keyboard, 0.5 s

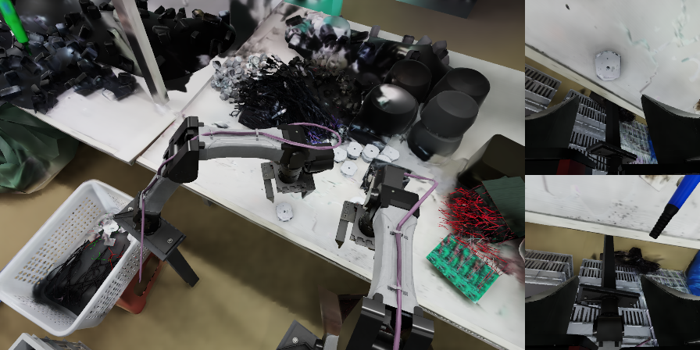R 241 756 252, 4 99 12, 95 0 -32, 86. L 72 802 426, -3 98 20, 99 -1 16, 87. Camera 908, 0 85 53, 100 0 0

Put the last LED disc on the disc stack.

esc
